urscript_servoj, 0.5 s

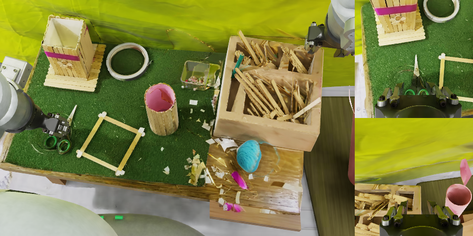R joints -123 -15 78 105 138 -41 46, 474 -407 133, 31 -4 -95, -13 -99 0, 40. L joints 1 -40 59 -121 -128 28 -72, 362 112 32, 25 -7 -97, -28 -96 -1, 45. Camera 2 -198 877, 41 7 -91, 3 -100 -6
servoj([-2.1419, -0.2560, 1.3659, 1.8340, 2.4113, -0.7208, 0.7992]) # right
rq_move(148) # right
servoj([0.0240, -0.6996, 1.0233, -2.1131, -2.2391, 0.4868, -1.2486]) # left
rq_move(136) # left

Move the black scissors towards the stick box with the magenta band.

rq_move(150) # right
servoj([-0.0059, -0.7239, 1.1018, -2.0701, -2.2082, 0.4352, -1.1941]) # left
rq_move(158) # left
